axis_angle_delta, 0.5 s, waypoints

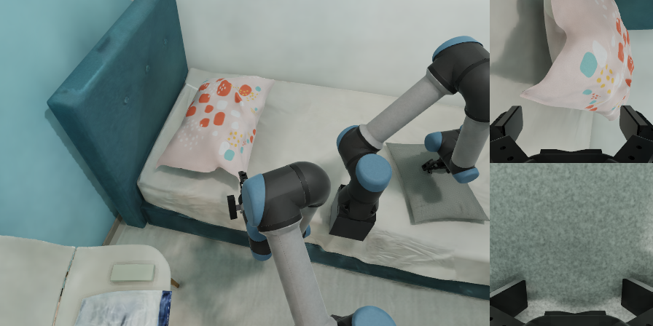R -371 -550 472, 0 0 -100, -97 -25 0, 85. L 455 -228 595, 40 -83 -38, 16 -34 93, 85. Camera 275 479 1679, 14 -59 -80, -97 -23 0

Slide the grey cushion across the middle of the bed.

right position: 4.1 -1.8 -0.2; rotation: -0.16 -0.31 -0.94 1.6; gripper: 8.5
left position: 0.0 0.0 0.0; rotation: -0.98 0.20 0.05 0.1; gripper: 8.5
